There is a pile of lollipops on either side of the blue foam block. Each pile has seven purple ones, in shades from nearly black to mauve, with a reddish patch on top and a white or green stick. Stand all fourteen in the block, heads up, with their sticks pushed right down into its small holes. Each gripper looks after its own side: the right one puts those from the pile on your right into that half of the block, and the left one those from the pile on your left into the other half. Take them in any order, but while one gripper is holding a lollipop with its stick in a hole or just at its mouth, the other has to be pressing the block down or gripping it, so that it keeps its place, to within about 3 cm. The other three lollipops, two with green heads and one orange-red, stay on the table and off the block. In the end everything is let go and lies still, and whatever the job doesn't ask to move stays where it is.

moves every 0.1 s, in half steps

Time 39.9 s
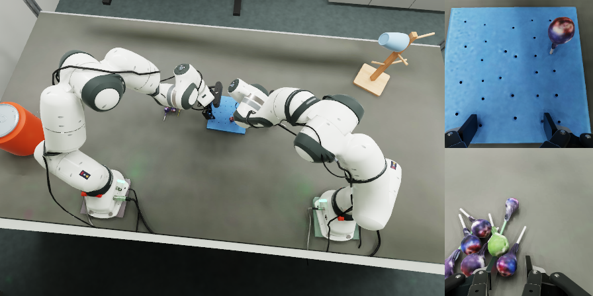C570 R569802396565575490490496401039e574670326 L491802409537593495486500401084e402661360

R503506512508504503500 L496500502
R503506512508504503500 L496500502
R501504510508504503500 L496500502
R499504506506504503500 L496500502
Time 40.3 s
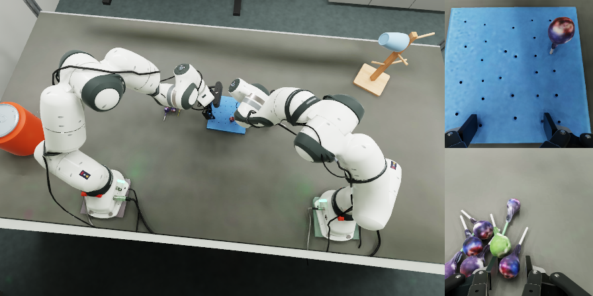C570 R570802396565575491489498401039e574670326 L491802409537593495486500401084e402661360

R499504506506502503500 L496500502
R498504504504502504500 L496500502
R498504504504502504500 L496500502
R498504504504502504461 L496500502
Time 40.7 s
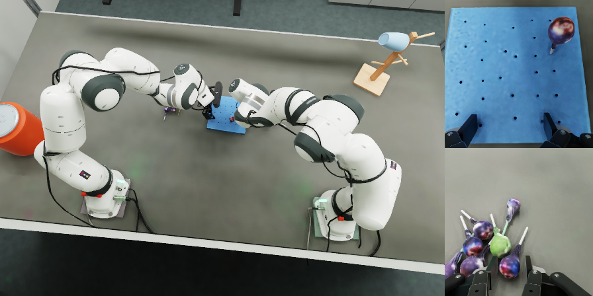C570 R570802396565575491489498401038e574670326 L491802409537593495486500401084e402661360

R498504504504502504461 L496500502
R498504504504502504461 L496500502
R496504500504502504474 L496500502
R494504501504502504474 L496500502
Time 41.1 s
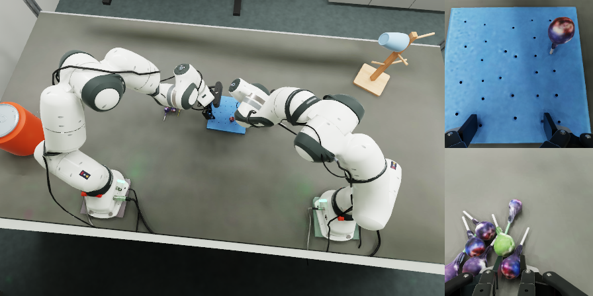C570 R570802397565575492489498401025e574670326 L491802409537593495486500401084e402661360

R494504501504502504474 L496500502
R496504500504502504490 L496500502
R494504501504502504490 L496500502
R494504501504502504490 L496500502
R496504500504502504490 L496500502
R494504501504502504490 L496500502
R496504500504502504490 L496500502
R496504500504502504490 L496500502
R494504501504502504490 L496500502
R494504501504502504490 L496500502
R494504501504502504490 L496500502
R496504500504502504490 L496500502
R494504501504502504490 L496500502
R492484501504502504490 L496500502
R490462501504502504490 L496500502
R476434500497498512490 L496500502
R462406502492494521490 L496500502
R440388500478482544490 L496500502
R423382495466472561490 L496500502
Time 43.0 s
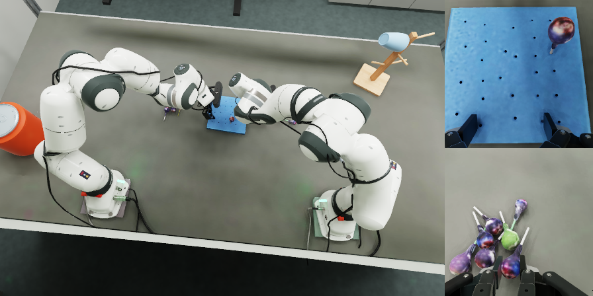C570 R565795399559581492497492400025e578666325 L491802409537593495486500401084e402661360

R415390488459464578490 L496500502
R413402488460460586490 L496500502
R412416486464456588490 L496500502
R412428486468454589490 L496500502
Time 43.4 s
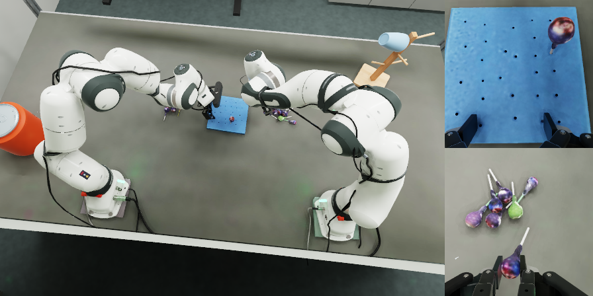C570 R553783399526595482524476406025e590656325 L491802409537593495486500401084e402661360

R408440486476452589490 L496500502
R405446489480452590490 L496500502
R405452491488452589490 L496500502
R405454491492452591490 L496500502
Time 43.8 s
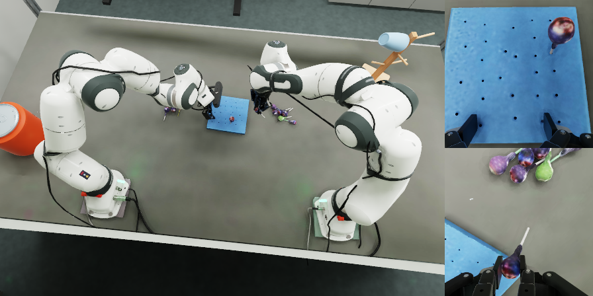C570 R541779398489595472557483419025e599652328 L491802409537593495486500401084e402661360

R405460493501454592490 L496500502
R405462495505456592490 L496500502
R401470497511458593490 L496500502
R396480500513460593490 L496500502
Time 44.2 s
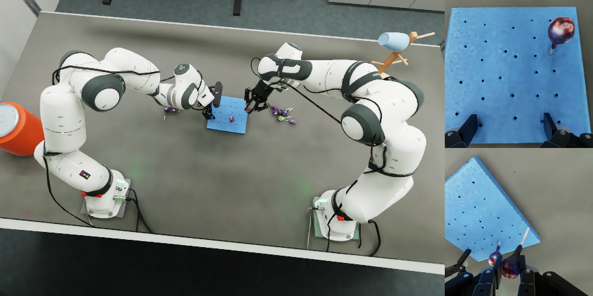C570 R528777397454582466575515436025e603653332 L491802409537593495486500401084e402661360

R407500497512472569490 L496500502
R419516494508484545490 L496500502
R435516496504492526490 L496500502
R442508503503498516490 L496500502
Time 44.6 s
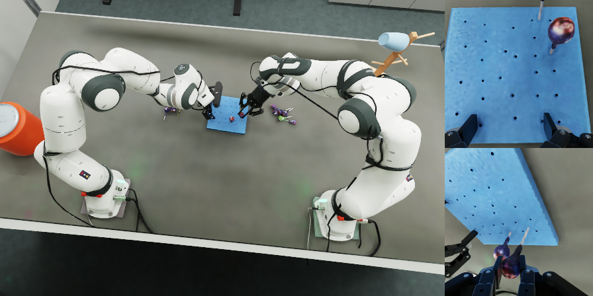C570 R521783393442573463576533444025e603657337 L491802409537593495486500401084e402661360

R455490512503500514490 L496500502
R463480517503502512490 L496500502
R470474521503502512490 L496500502
R472474519501502510490 L496500502
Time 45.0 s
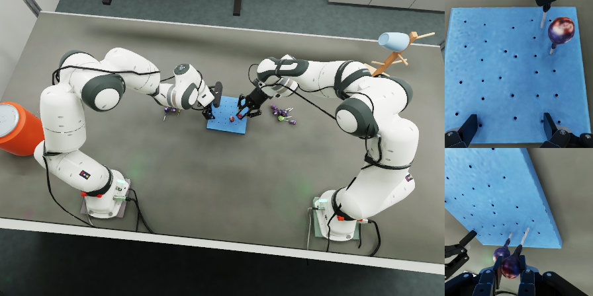C570 R520784393441572463576534445025e602658338 L491802409537593495486500401084e402661360

R472474519501504510490 L496500502
R472474519501504510490 L496500502
R472474519501504510490 L496500502
R472474519501502510490 L496500502
R472476519501502510490 L496500502
R475478514501502508490 L496500502
R479482510501502508490 L496500502
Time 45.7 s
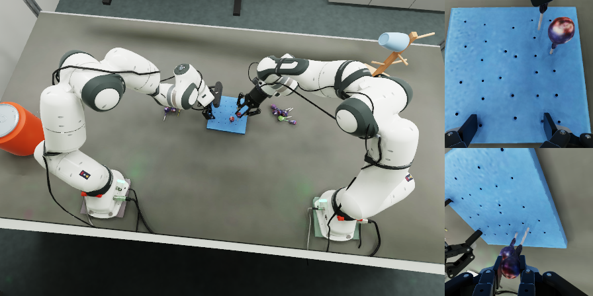C570 R518783394440571464575535444025e602658338 L491802409537593495486500401084e402661360

R481484508501500506490 L496500502
R483486508501500506490 L496500502
R483486508501500506490 L496500502
R483486508501500506490 L496500502
R483486508501500506490 L496500502
R483484508501500506490 L496500502
R484486505 L496500502
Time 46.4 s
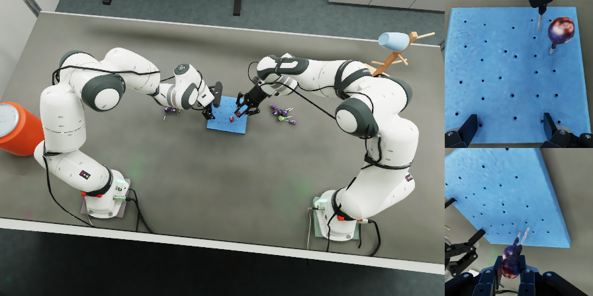C570 R517782395439571465575536444025e602658338 L491802409537593495486500401084e402661360

R488490503 L496500502
R492494501 L496500502
R492494501 L496500502
R494494501 L496500502
R492494501 L496500502
R494494499 L496500502
R494494499 L496500502
R492494501502500500490 L496500502
R492494503504500496490 L496500502
R492496503504500496490 L496500502
R494498503504500496490 L496500502
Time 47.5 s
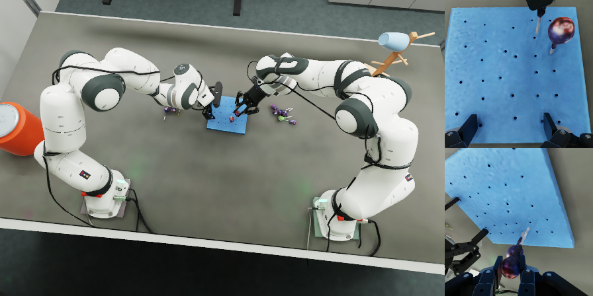C570 R516782396439571465575537445025e602659338 L491802409537593495486500401084e402661360

R496500500 L496500502
R498502502 L496500502
R500504502 L496500502
R500504502 L496500502
R500506500 L496500502
R500506500 L496500502
R500508500 L496500502
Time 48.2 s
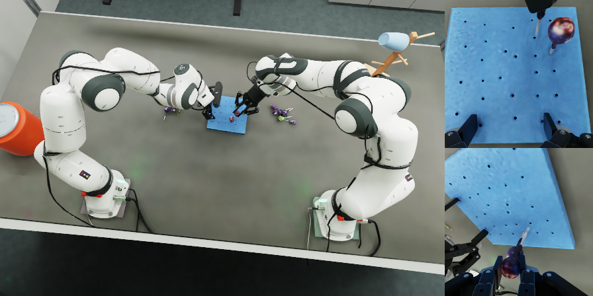C570 R516782396439571465575537445025e602659338 L491802409537593495486500401084e402661360

R498508500 L496500502
R498508500 L496500502
R498506502 L496500502
R498506502 L496500502
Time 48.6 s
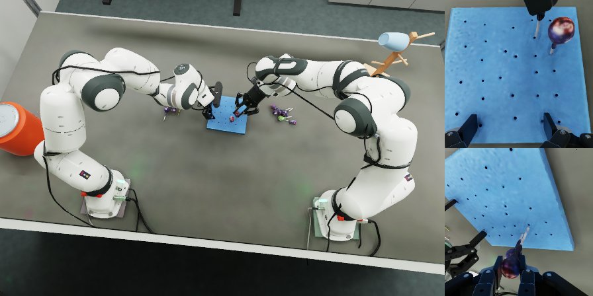C570 R516783396439571465575537445025e602659339 L491802409537593495486500401084e402661360

R498506502 L496500502
R496506502 L496500502
R496506502 L496500502
R496508502 L496500502
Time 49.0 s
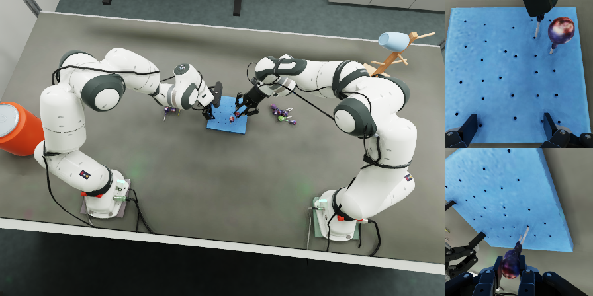C570 R516784396439572465575536444025e601659339 L491802409537593495486500401084e402661360

R496510502 L496500502
R496508502 L496500502
R494506503 L496500502
R494506503 L496500502
R494506503 L496500502
R494506503 L496500502
R496506502 L496500502
R496506502 L496500502
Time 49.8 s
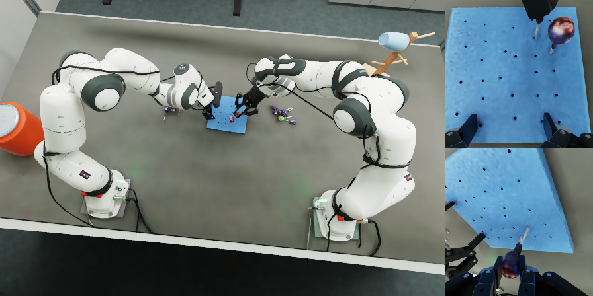C570 R516784396440572466575536445025e601660339 L491802409537593495486500401084e402661360

R498506502 L496500502
R500506502 L496500502
R500506502 L496500502
R500506502 L496500502
R502490500 L496500502
R502476500 L496500502
R504464500 L496500502
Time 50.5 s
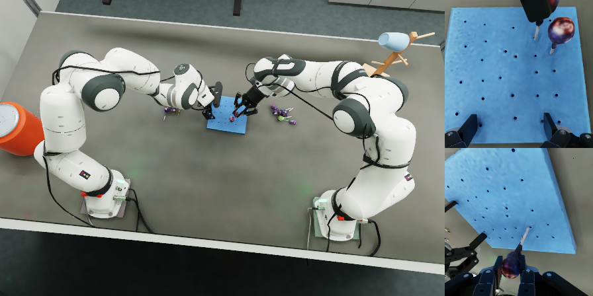C570 R515784396440572466575537445025e601660339 L491802409537593495486500401084e402661360

R506454499 L496500502
R510456497 L496500502
R513462493 L496500502
R515472489 L496500502
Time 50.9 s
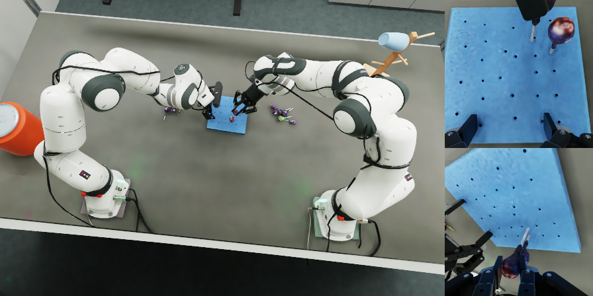C570 R514782397439572467575538446025e601659338 L491802409537593495486500401084e402661360

R515482487 L496500502
R517488486 L496500502
R517492486 L496500502
R515494487 L496500502
R515496487 L496500502
R515498487 L496500502
R515498489 L496500502
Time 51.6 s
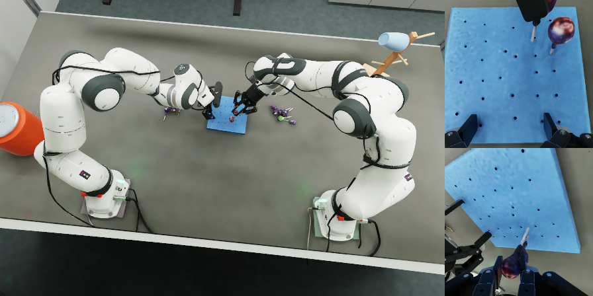C570 R514783397439572467575538446025e601659339 L491802409537593495486500401084e402661360

R515498489 L496500502
R513498491 L496500502
R513496491 L496500502
R513496493 L496500502
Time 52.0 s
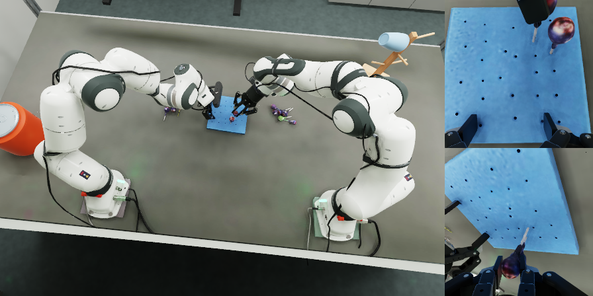C570 R515784397439572466575537445025e601660339 L491802409537593495486500401084e402661360

R513496493 L496500502
R511496493 L496500502
R511498493 L496500502
R511498493 L496500502
R511500493 L496500502
R511502493 L496500502
R511504493 L496500502
R511506493 L496500502
R511506493 L496500502
R511506493 L496500502
R511506493 L496500502
R511506493 L496500502
R511506493 L496500502
R511506493 L496500502
R511506493 L496500502
R511506493 L496500502
R513490493 L496500502
R515476493 L496500502
R517464490 L496500502
R519454490 L496500502
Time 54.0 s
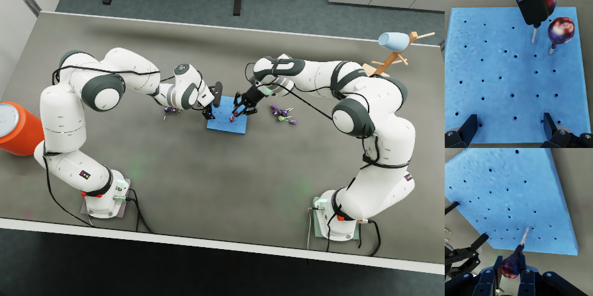C570 R515784397439572466575537445025e601660339 L491802409537593495486500401084e402661360

R519454490 L496500502
R517456488 L496500502
R517466484 L496500502
R516476480 L496500502
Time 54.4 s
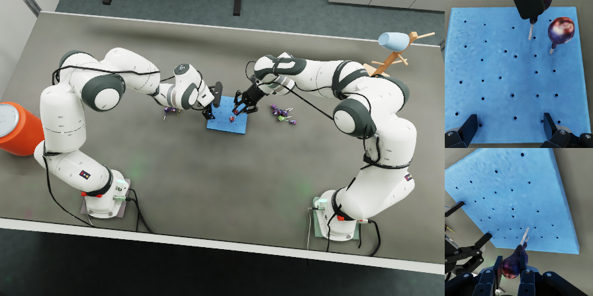C570 R515783398439572467575538445025e601659338 L491802409537593495486500401084e402661360

R516482480 L496500502
R516486482 L496500502
R515486485 L496500502
R513486487 L496500502
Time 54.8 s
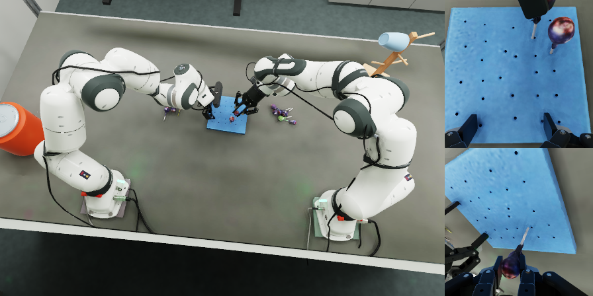C570 R516784397440572467575537445025e601659338 L491802409537593495486500401084e402661360

R511488489 L496500502
R511488491 L496500502
R509490493 L496500502
R509490493 L496500502
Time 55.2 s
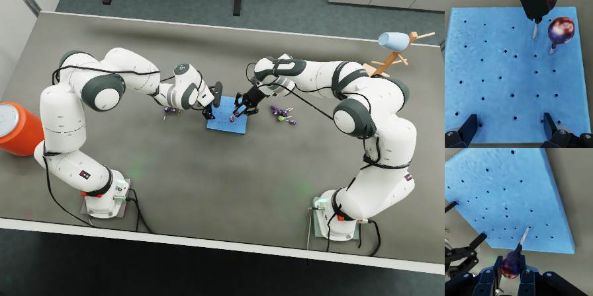C570 R516784396440572466575537445025e601659339 L491802409537593495486500401084e402661360

R509492493 L496500502
R510492495 L496500502
R508492495 L496500502
R508494495 L496500502
R508496495 L496500502
R508498495 L496500502
R508500495 L496500502
R508502495 L496500502
R508504495 L496500502
R508506495 L496500502
R508506495 L496500502
R508506495 L496500502
R508504495 L496500502
R508504495 L496500502
R508504495 L496500502
R508504495 L496500502
R508504495 L496500502
R508504495 L496500502
R510504495 L496500502
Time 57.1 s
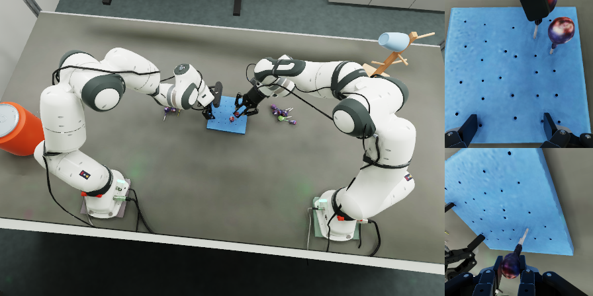C570 R516786396440573466575536445025e601660339 L491802409537593495486500401084e402661360

R510500497498502498490 L496500502
R508492497 L496500502
R506490499496506498490 L496500502
R506490499496506496490 L496500502
R506490499494508497490 L496500502
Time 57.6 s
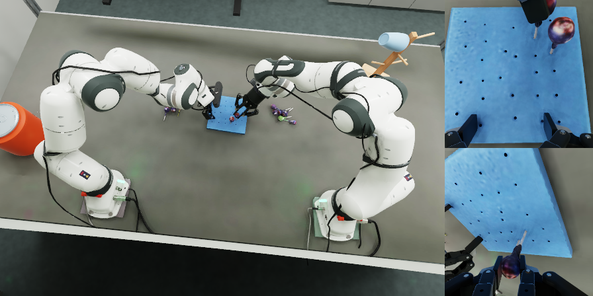C570 R516786396440573466575536445025e601660339 L491802409537593495486500401084e402661360

R506490497494508497490 L496500502
R506490497496506496490 L496500502
R506490497496506496490 L496500502
R506490497496504498490 L496500502
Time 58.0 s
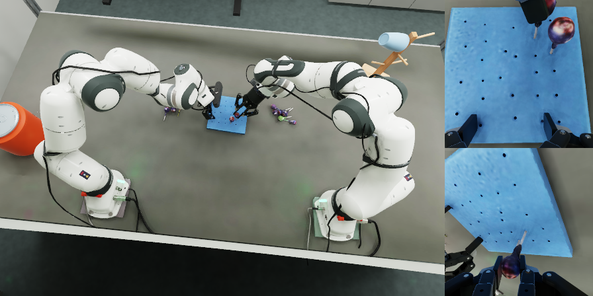C570 R516786396440573466575535444025e601660339 L491802409537593495486500401084e402661360

R508490497496504498490 L496500502
R508490497496504498490 L496500502
R508490497496504498490 L496500502
R508490497496504498490 L496500502
R508490497496504498490 L496500502
R504494498498502498490 L496500502
R500500498500498500490 L496500502
R498504498502496502490 L496500502
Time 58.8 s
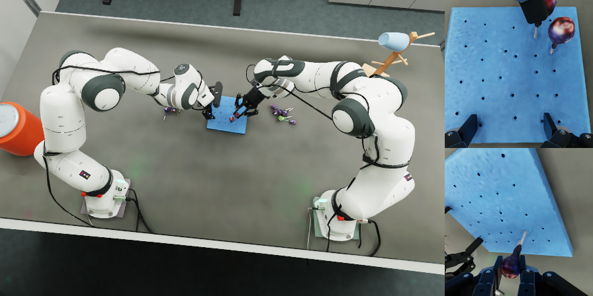C570 R516786396440573466575534443025e601660339 L491802409537593495486500401084e402661360

R498506498504494502490 L496500502
R498510498504494502490 L496500502
R498516498504494502490 L496500502
R498516498 L496500502
R496514498 L496500502
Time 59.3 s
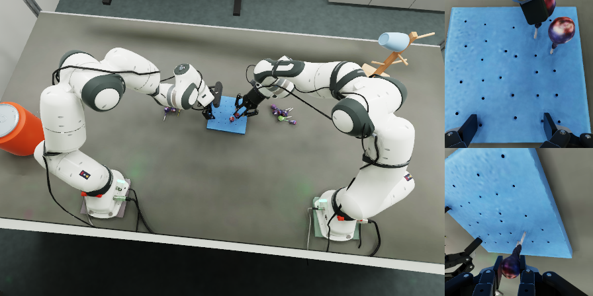C570 R517787396441573466575535444025e600660339 L491802409537593495486500401084e402661360

R496512500 L496500502
R496508500 L496500502
R496508500 L496500502
R496506500 L496500502
R496506500 L496500502
R496506500 L496500502
R496506500 L496500502
R496506500 L496500502
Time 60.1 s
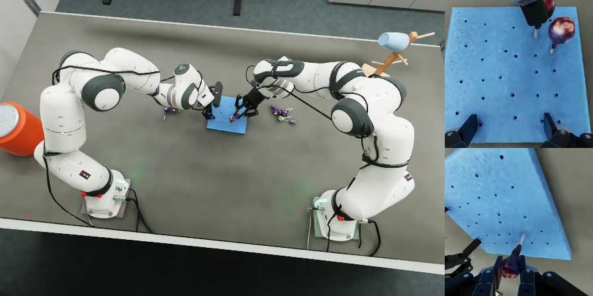C570 R517788395441573466575535444025e600661340 L491802409537593495486500401084e402661360

R496506500 L496500502
R496506500 L496500502
R496506500 L496500502
R496506500 L496500502
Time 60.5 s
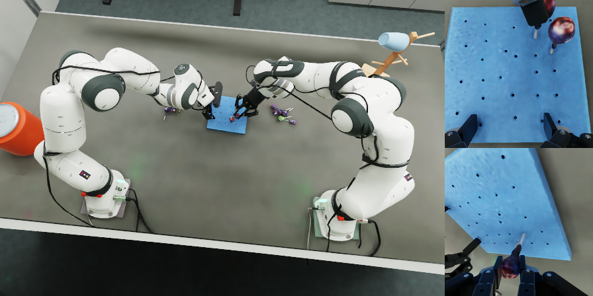C570 R517788395441573466575536445025e600661340 L491802409537593495486500401084e402661360

R496502500500500502514 L496500502
R496500500500500502508 L496500502
R507484505500500502508 L496500502
R517466510 L496500502
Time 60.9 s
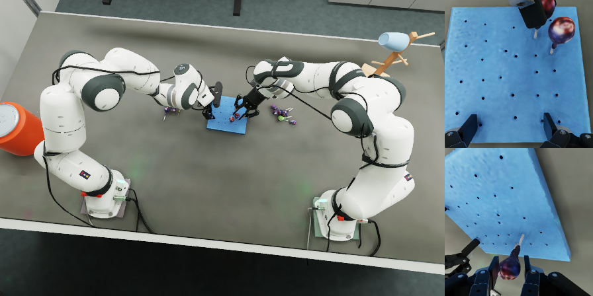C570 R517788395441573466575535445034e601661340 L491802409537593495486500401084e402661360

R540440518506496503500 L496500502
R560418522511492505500 L496500502
R595416511531474509500 L496500502
R622426495551460513500 L496500502
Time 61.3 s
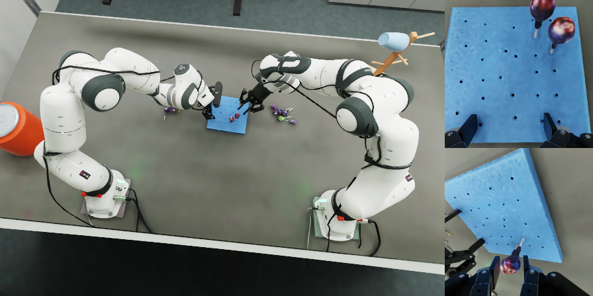C570 R525783401441575469578543454033e604657337 L491802409537593495486500401084e402661360

R638442475566450514500 L496500502
R645456462571446511500 L496500502
R645464458573444509500 L496500502
R641466457575444507500 L496500502
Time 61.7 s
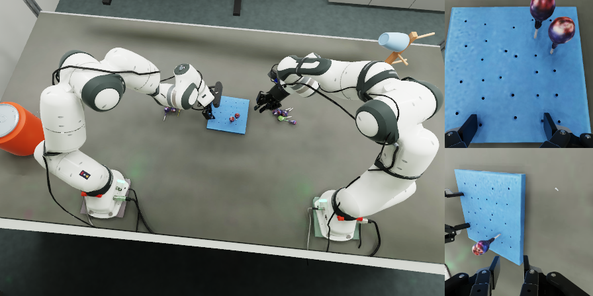C570 R545780399443580480582557495033e612648328 L491802409537593495486500401084e402661360

R637472461575442505500 L496500502
R635476463575442505500 L496500502
R629484466573444503500 L496500502
R628492468572444501500 L496500502
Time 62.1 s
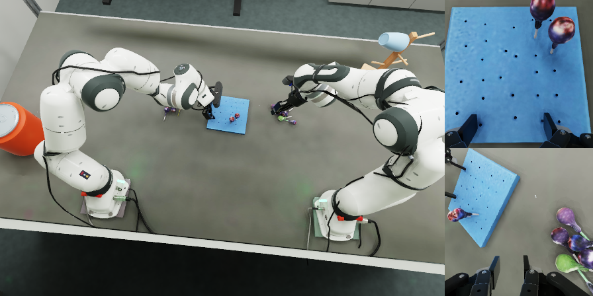C570 R565780396446584494575551542033e618642319 L491802409537593495486500401084e402661360

R622500471568446498500 L496500502
R618502473566448496500 L496500502
R612504475564450494500 L496500502
R608502478562450492500 L496500502
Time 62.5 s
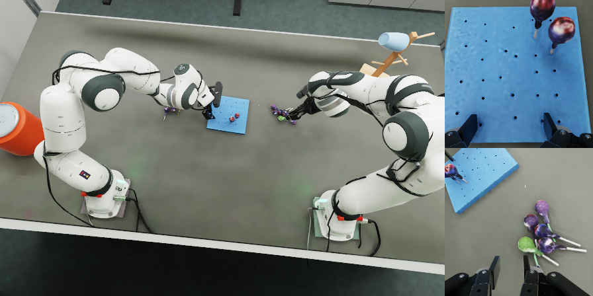C570 R583785394448585507558529576033e622640314 L491802409537593495486500401084e402661360

R601506481559454490500 L496500502
R593508483557456491500 L496500502
R559516490542468494500 L496500502
R530522495528480495500 L496500502
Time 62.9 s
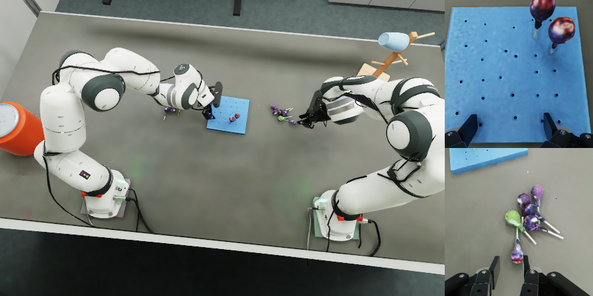C570 R596789391450585517540505591033e624639313 L491802409537593495486500401084e402661360

R506514501516490499500 L496500502
R498508504508496499500 L496500502
R495502507 L496500502
R495496509 L496500502
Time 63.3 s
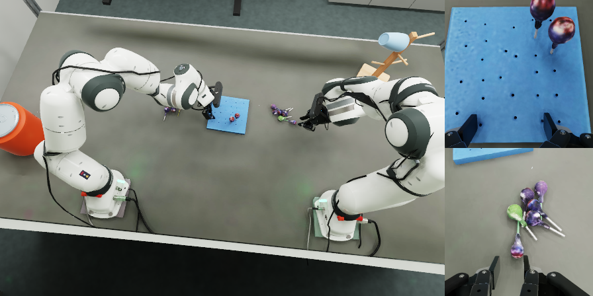C570 R597791390450585518536501593033e624640314 L491802409537593495486500401084e402661360

R493494511 L496500502
R493492511 L496500502
R493492511 L496500502
R493492511 L496500502
R493492511 L496500502
R493492511 L496500502
R493492511 L496500502
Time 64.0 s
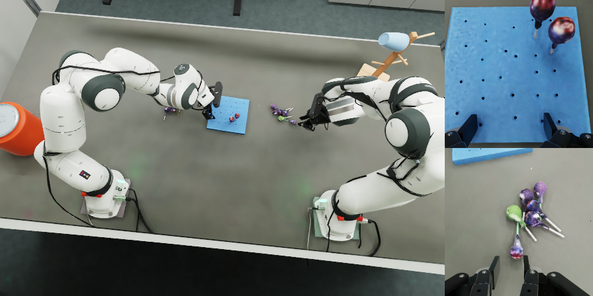C570 R597791391450584519537501593033e624640314 L491802409537593495486500401084e402661360

R495494509 L496500502
R499496506 L496500502
R500496504 L496500502
L496500502
L496500502
L496500502
L496500502
R495512507502504500500 L496500502
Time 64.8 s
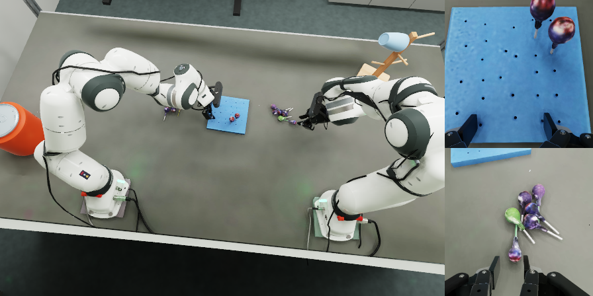C570 R596791392450584520538500593033e624640315 L491802409537593495486500401084e402661360

R487524509502506500500 L496500502
R483540510 L496500502
R481548510 L496500502
R485544507 L496500502
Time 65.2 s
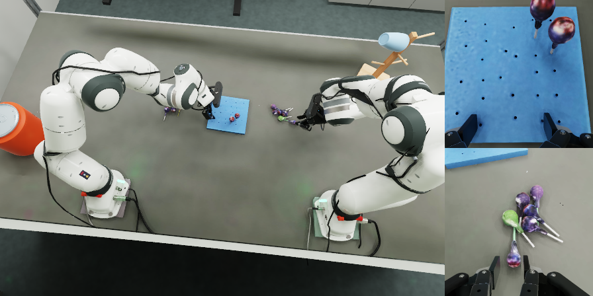C570 R594794393450584523540499592033e623641318 L491802409537593495486500401084e402661360

R487542509 L496500502
R489536509 L496500502
R491530507 L496500502
R490526505 L496500502
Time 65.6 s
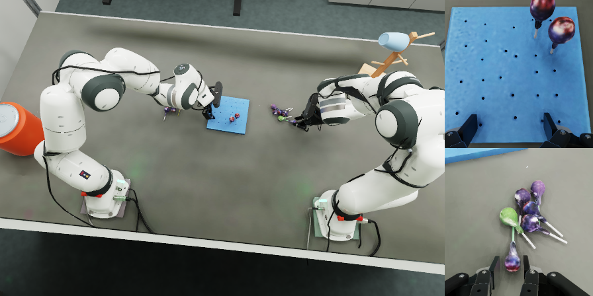C570 R592798394450584522540500592033e621644323 L491802409537593495486500401084e402661360

R490526505 L496500502
R492522505 L496500502
R492522505 L496500502
R492522505 L496500502
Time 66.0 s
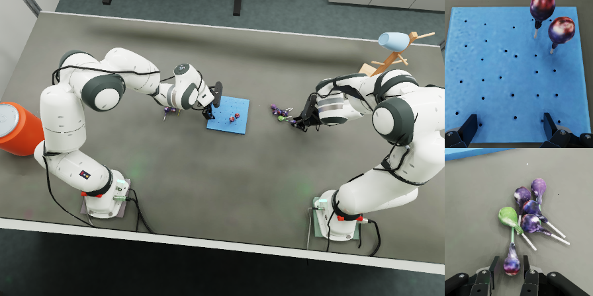C570 R591800394450584522540500592033e621645325 L491802409537593495486500401084e402661360

R494518503 L496500502
R496514500 L496500502
R496510500 L496500502
R498506500 L496500502
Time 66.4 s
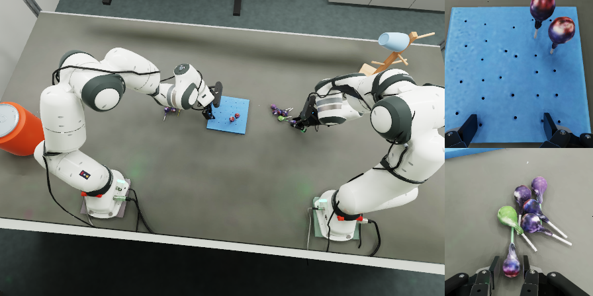C570 R591802394450584522540500592033e620646327 L491802409537593495486500401084e402661360

R498506500 L496500502
R498506500 L496500502
R498506500 L496500502
R498506500 L496500502
R498506500 L496500502
R498506500 L496500502
R500504500 L496500502
L496500502
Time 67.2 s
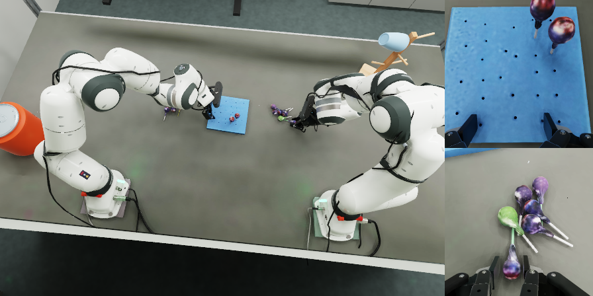C570 R590802394450584522539499592033e620646327 L491802409537593495486500401084e402661360

L496500502
L496500502
L496500502
L496500502
L496500502
L496500502
L496500502
L496500502
R502502500498502500466 L496500502
R502502500498502500466 L496500502
